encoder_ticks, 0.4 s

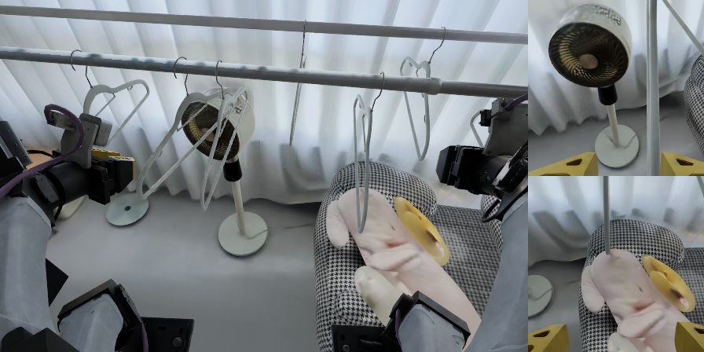R joints -38 45 43 -35 -23 -19, 243 -341 218, 82 -15 -56, -16 -99 3, 51. L joints 38 43 33 -29 50 35, 250 265 198, 86 -30 -41, -34 -94 -3, 29. Camera -113 -17 568, 67 4 -74, 4 -100 -1
1611,2559,2536,1646,1785,1830,51,2482,2542,2423,1714,2616,2441,29

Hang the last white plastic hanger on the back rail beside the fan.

1598,2583,2598,1502,1783,1790,55,2489,2539,2395,1704,2669,2468,30
